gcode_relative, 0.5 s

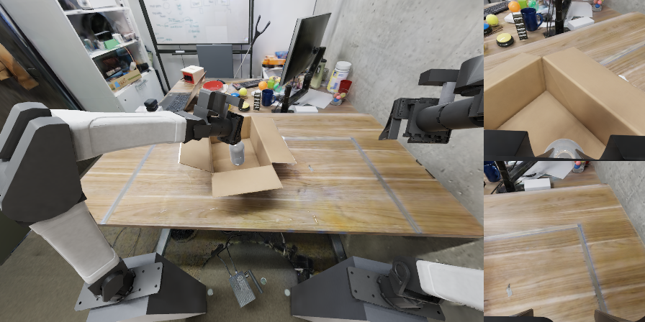R 331 -415 238, 75 -15 -65, -18 -98 2, 74. L 433 62 155, 71 -47 -52, -55 -83 0, 21. Camera -45 25 542, 68 2 -73, 2 -100 -1

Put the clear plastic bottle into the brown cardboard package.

T2 G91 G1 X-0.6 Y0.0 Z-5.3 A0.2 B0.1 C0.0 S50.4
